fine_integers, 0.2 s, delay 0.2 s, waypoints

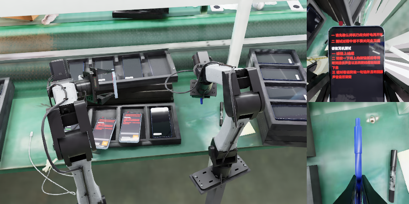R 306 -336 101, 41 -26 -88, -51 -86 2, 9. L 355 24 267, 9 -97 -22, 48 -15 87, 77. Camera -477 270 991, 65 -32 -69, -44 -90 0
30614,-33594,10095,28025,-7591,7125,875,35474,2414,26699,17241,5111,-2758,7674

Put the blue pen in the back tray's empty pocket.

32561,-32093,19197,28852,-5852,7739,604,35429,2365,26715,17178,5119,-2825,4964
